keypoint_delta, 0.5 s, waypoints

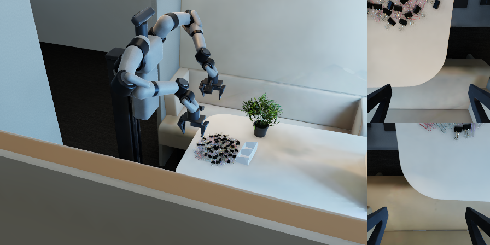R 45 1018 1398, 1 100 -1, 94 -2 -34, 89. L 156 1024 1759, -1 100 3, -95 -2 31, 89. Base. Camera 1248, 0 56 83, 100 0 0

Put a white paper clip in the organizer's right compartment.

R500500500 L500500500 B522512500
